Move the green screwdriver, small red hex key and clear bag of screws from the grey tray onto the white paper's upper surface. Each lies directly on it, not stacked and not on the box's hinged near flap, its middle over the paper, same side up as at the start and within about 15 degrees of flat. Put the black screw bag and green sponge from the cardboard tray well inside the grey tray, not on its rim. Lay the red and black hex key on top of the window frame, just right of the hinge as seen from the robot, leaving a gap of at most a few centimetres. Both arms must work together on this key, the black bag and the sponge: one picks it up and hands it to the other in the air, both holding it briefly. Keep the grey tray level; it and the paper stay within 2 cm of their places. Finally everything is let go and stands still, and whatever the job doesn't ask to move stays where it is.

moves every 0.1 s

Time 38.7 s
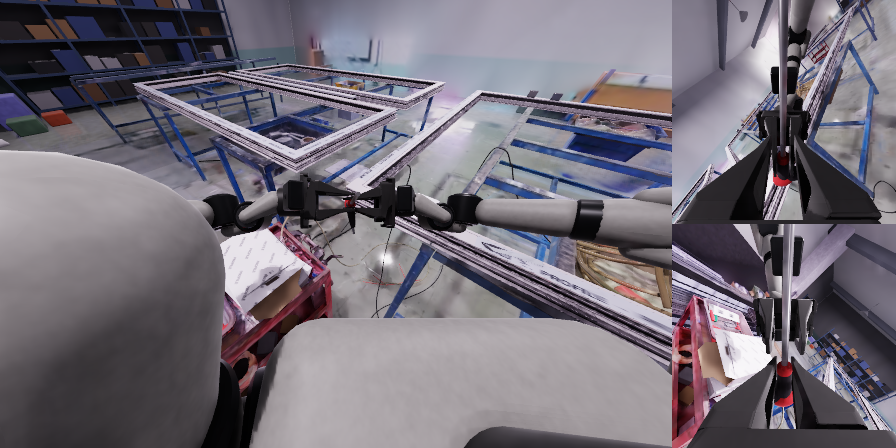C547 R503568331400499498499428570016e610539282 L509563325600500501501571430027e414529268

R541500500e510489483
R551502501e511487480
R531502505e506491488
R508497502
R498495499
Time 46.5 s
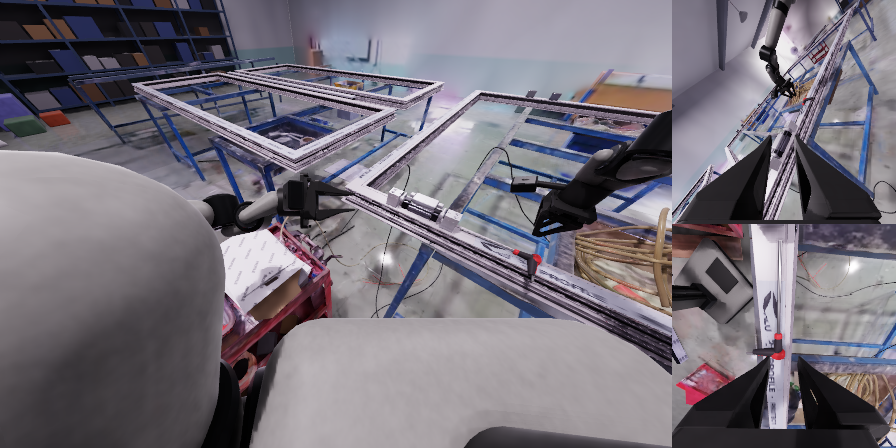C547 R623591332500600503563498578033e606503252 L509563325600500501501571430027e414529268

R500502494
R500502494
R501501496
R501500498
R500499498
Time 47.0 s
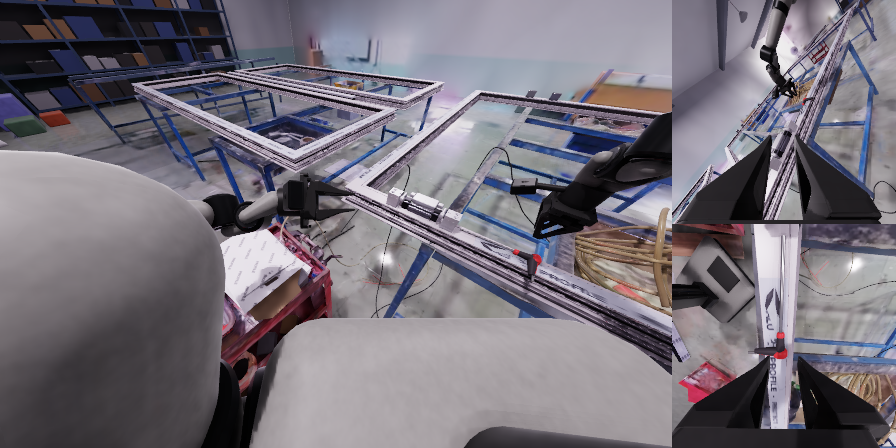C547 R623592331500600501563499578033e606503252 L509563325600500501501571430027e414529268

hold
hold
hold
hold
L494507503500498502500e500497498
L474528511500492508500e499494493
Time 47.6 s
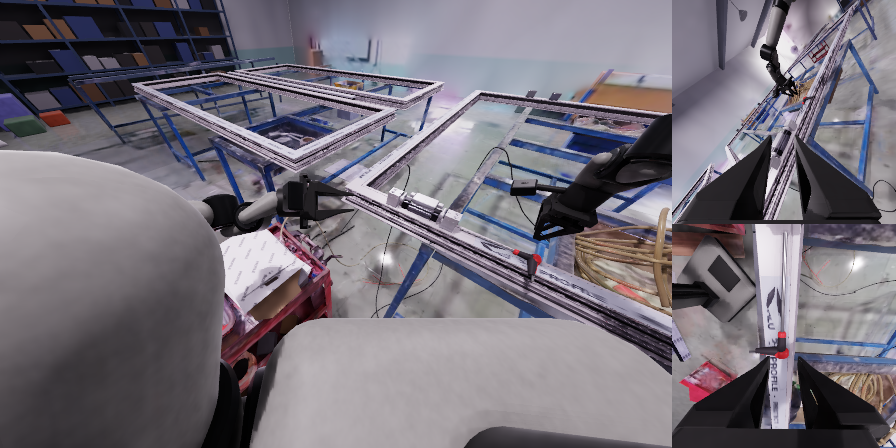C547 R623592330500600501563500578033e606503252 L507565326600502503500571430027e414529267

L445555518500483516500e498489486
L414574517500477522500e498484478
L389579505500475527500e499482474
L374572488500477529500e500481472
L372557470500480528500e501482472
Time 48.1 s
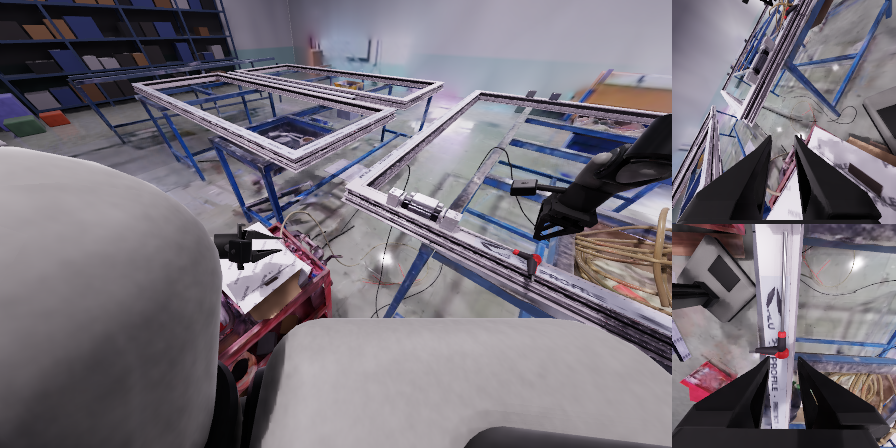C547 R623592330500600501563500578033e606503252 L458602326583542537497570429027e414523258

L384540460500484525500e502485475
L410523459500489519500e502488479
L445509473500494512500e502492487
L479501489500497505500e501496495
L497498499
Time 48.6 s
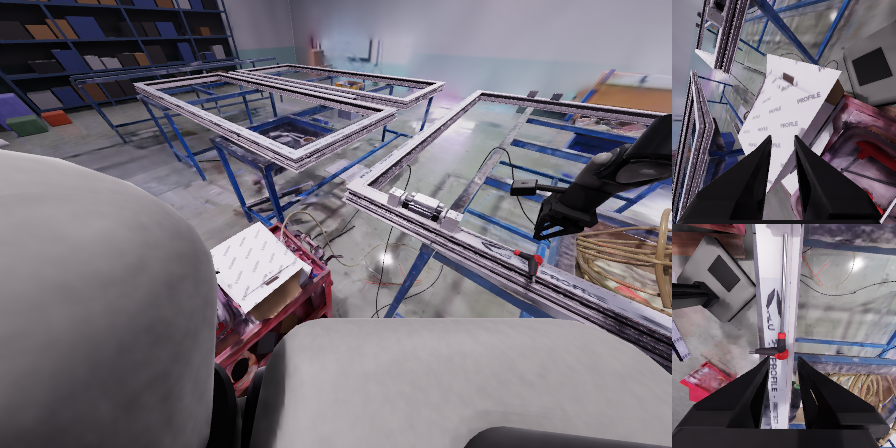C547 R623592330500600501563500578033e606503252 L425613311564561547490567426027e415518250

L501497504
L500498502
L499498501
L500498501
L500498501
hold
L498502498499501501500e500500501
L494509492498503505500e500501502
L488520484496506510500e499501502
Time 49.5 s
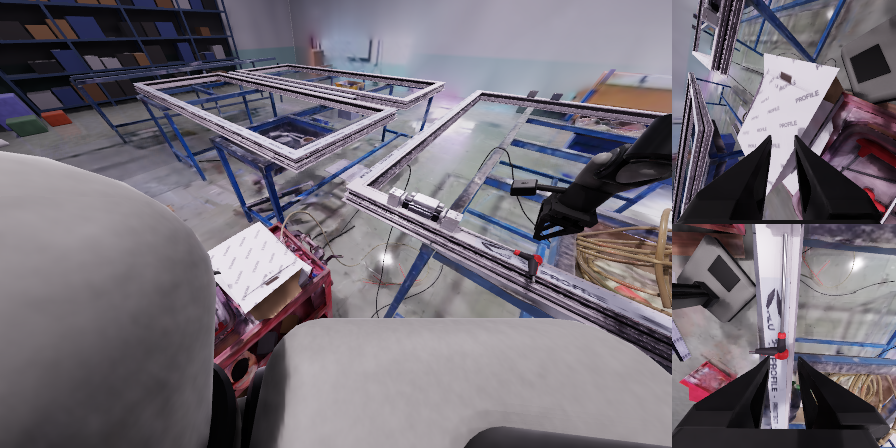C547 R623592330500600501563500578033e606503252 L425615310563564544484566426027e415519250

L481529476494509515500e499503503
L473536469493511519500e499504503
L466538465492513522500e499504504
L462538462491515523500e498505504
L458535462491517524500e498506504
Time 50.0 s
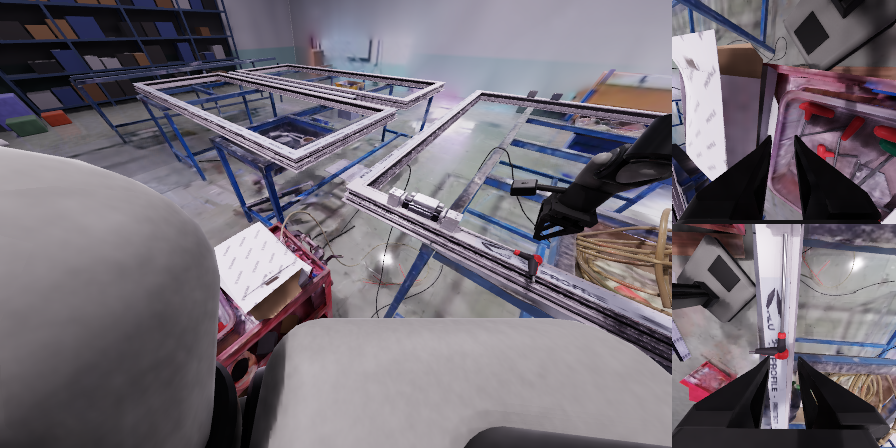C547 R623592330500600501563500578033e606503252 L409632294542588523447544428027e414521252

L454531462492518524500e498506504
L452525467494519523500e498506504
L455521471494519521500e498506504
L460517474494518518500e498506504
L464512479495516516500e499505504
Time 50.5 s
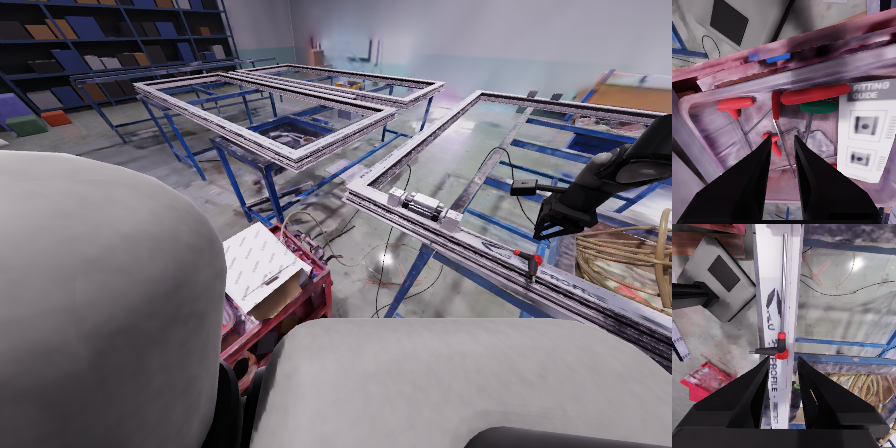C547 R623592330500600501563500578033e606503252 L386644279511599504415512449027e414523253

L469507486496514513500e499504503
L479505490497511509500e499503502
L486503492498506506500e499502501
L492500497499502503500e500500501
L495499498
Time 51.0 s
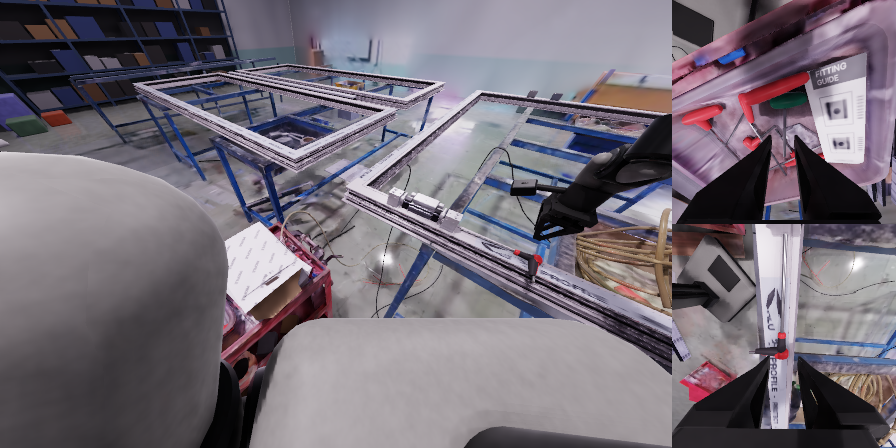C547 R623592330500600501563500578033e606503252 L379645276501600501408501460027e413525254

L498499500
hold
hold
L497509500e499507507
L496531502e498526520
L500550501e498542527
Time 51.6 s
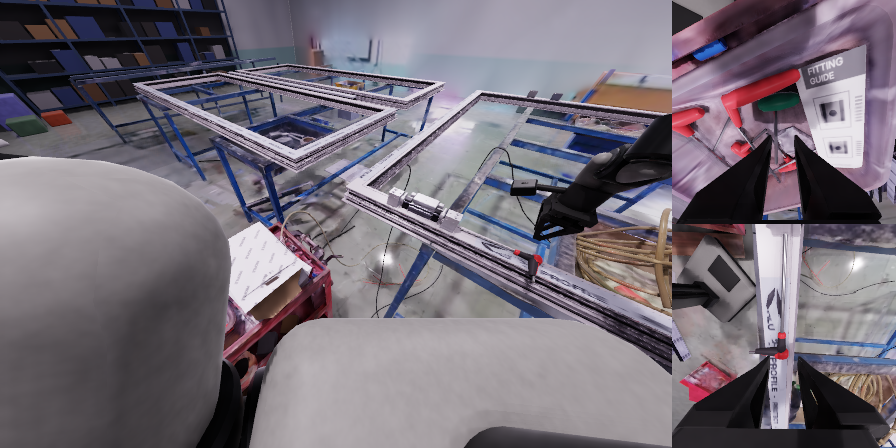C547 R623592330500600501563500578033e606503252 L375653275497600500408498460027e413530258

L509547501e500539522
L509524499e500520510
L504505499
L496497501
L497497502
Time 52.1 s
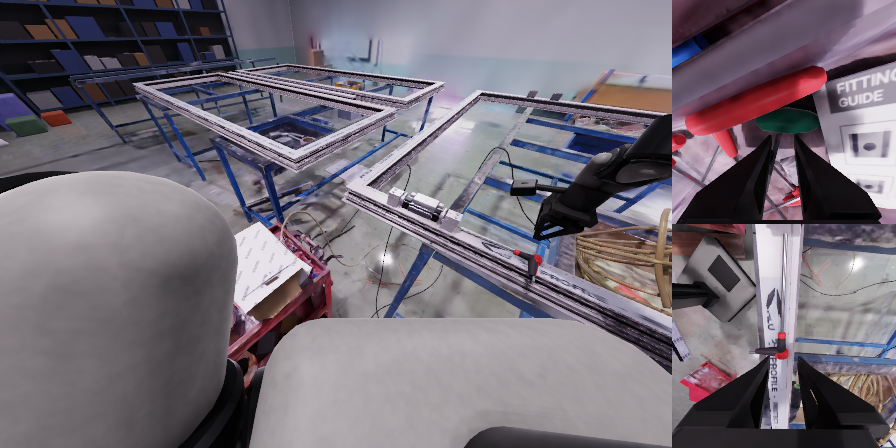C547 R623592330500600501563500578033e606503252 L379663274500600498408499461027e413539263

L498497503
L499497503
L499498502
L499498501
L500498501
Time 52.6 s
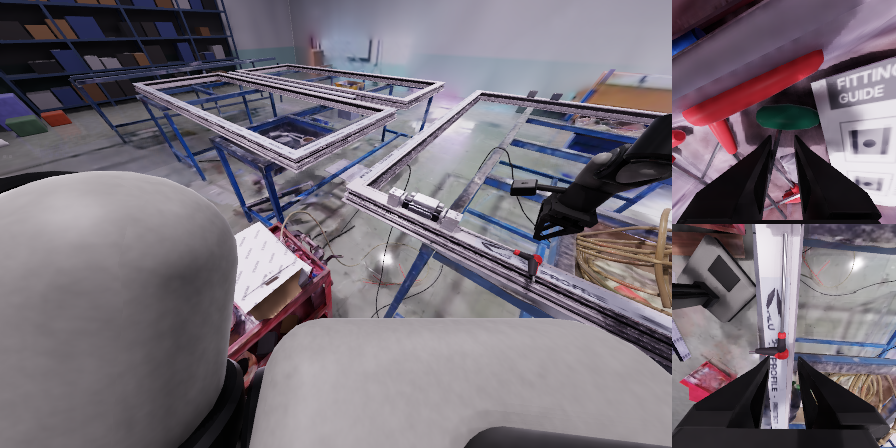C547 R623592330500600501563500578033e606503252 L378662275500600499408500461027e413539263

hold
hold
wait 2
L500499500500501500473
L500499500500501500473
L500499500500501500487
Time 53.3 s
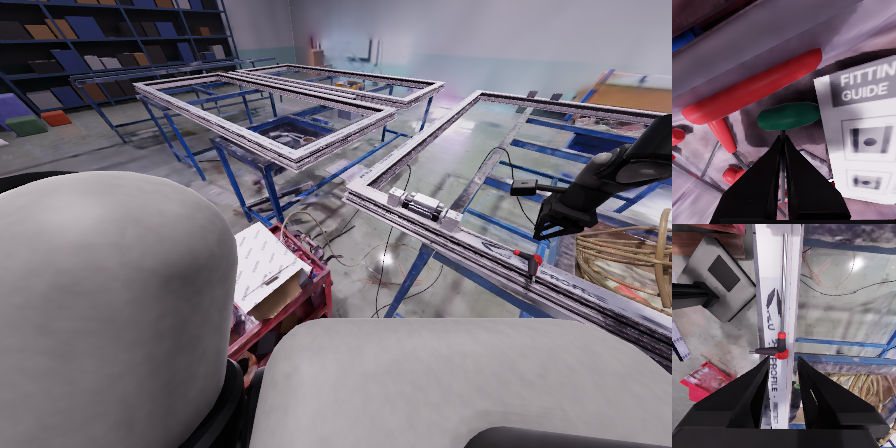C547 R623592330500600501563500578033e606503252 L378662275500600500408500460004e413539263

hold
hold
hold
L501494509
L502488517
L501490513
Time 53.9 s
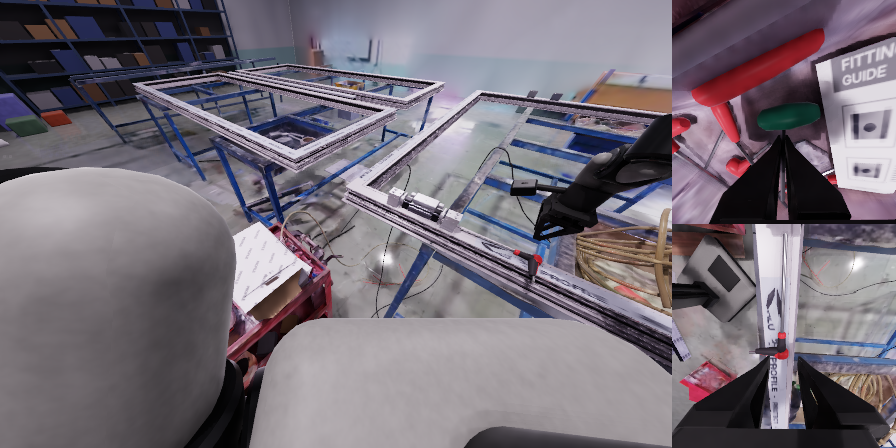C547 R623592330500600501563500578033e606503252 L378660279500600500408500461005e413537263

L500496506
hold
hold
L499499498
hold
hold
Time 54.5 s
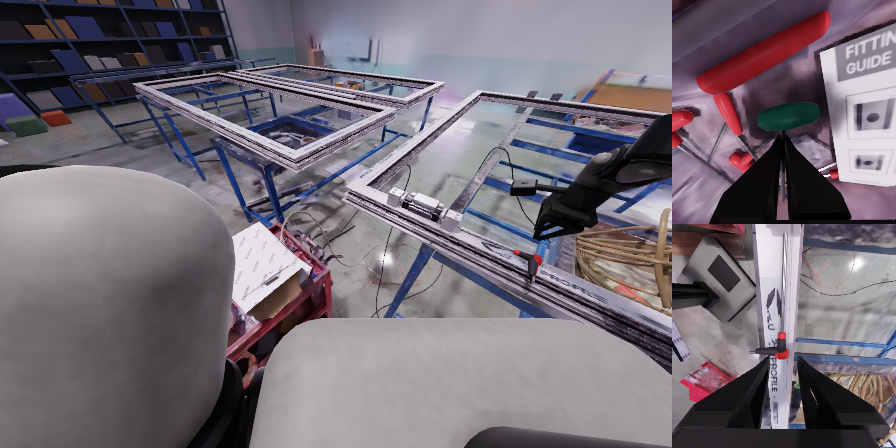C547 R623592330500600501563500578033e606503252 L378659280499600501408500461005e413536263

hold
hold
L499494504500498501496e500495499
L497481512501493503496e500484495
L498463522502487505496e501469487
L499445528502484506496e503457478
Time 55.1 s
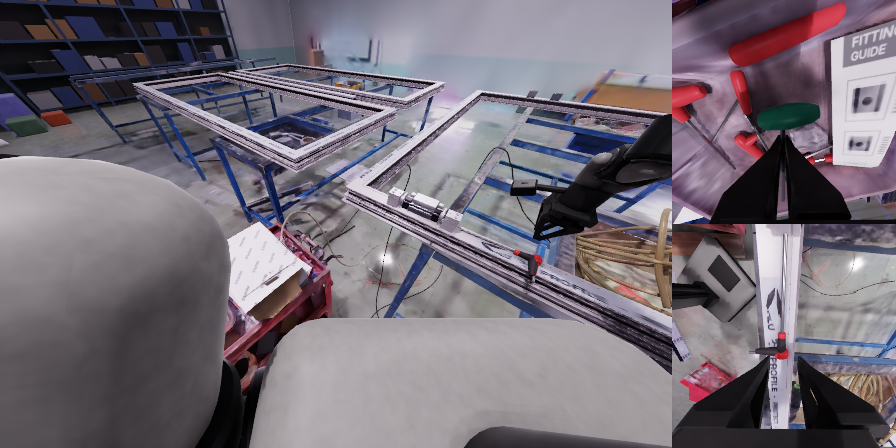C547 R623592330500600501563500578033e606503252 L378650286495600500413495450004e414530259

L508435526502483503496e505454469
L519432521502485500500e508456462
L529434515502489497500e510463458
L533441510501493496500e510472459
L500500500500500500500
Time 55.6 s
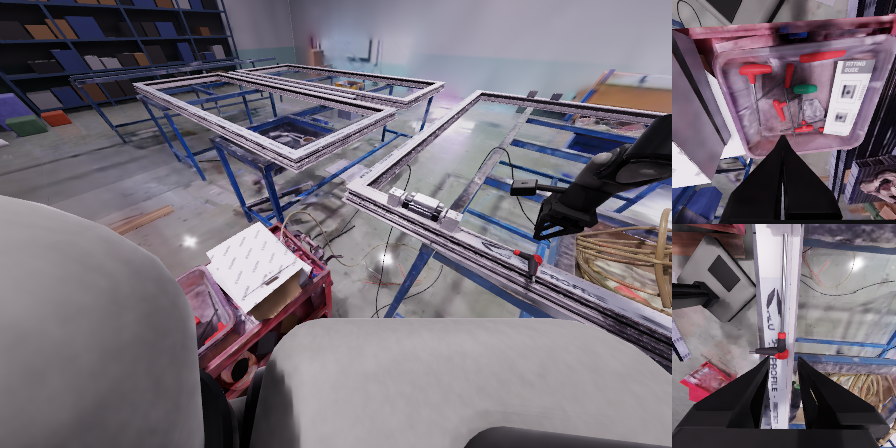C547 R623592330500600501563500578033e606503252 L390622295497600501424498435000e417513243

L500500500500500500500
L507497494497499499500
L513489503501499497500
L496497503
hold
